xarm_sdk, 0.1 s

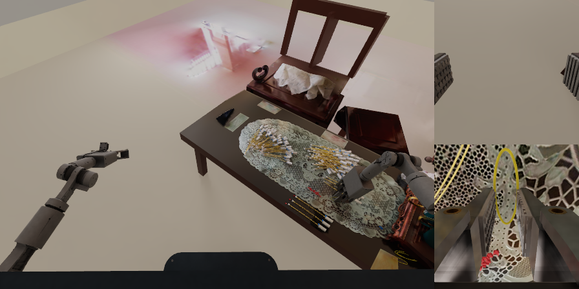R 442 -527 24, 2 6 -100, -100 7 -1, 16. L 600 452 177, 72 2 -69, 1 -100 -2, 81. Base. Camera 64 2 912, 61 1 -79, 0 -100 -1
right.set_servo_cartesian([441.7, -527.2, 24.2, -179.3, 3.6, -94.1])
right.set_gripper_position(174)
left.set_servo_cartesian([600.3, 451.7, 177.5, -178.0, -46.3, -0.8])
left.set_gripper_position(850)
base.move(0.0, 0.0, 0.0)

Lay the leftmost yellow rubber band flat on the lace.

right.set_servo_cartesian([438.2, -527.9, 17.2, -179.7, 3.6, -94.2])
right.set_gripper_position(161)
left.set_servo_cartesian([600.3, 451.8, 177.6, -178.0, -46.2, -0.8])
